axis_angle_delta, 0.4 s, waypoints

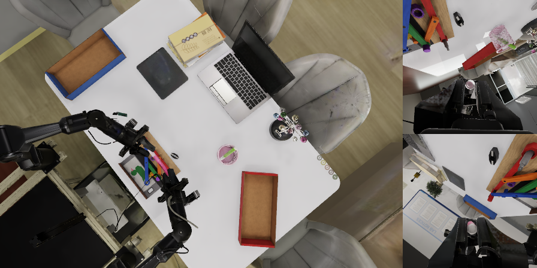R 393 -120 174, 33 82 -46, -82 1 -57, 12. L 392 -7 182, 25 -84 -48, 90 1 45, 16. Camera 533 -142 1063, 6 7 -100, 77 -64 0

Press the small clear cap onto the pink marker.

right position: -0.1 0.1 0.3; rotation: 0.97 -0.19 0.15 0.4; gripper: 0.0
left position: -0.1 1.0 0.1; rotation: 0.09 0.36 -0.93 0.1; gripper: 0.4
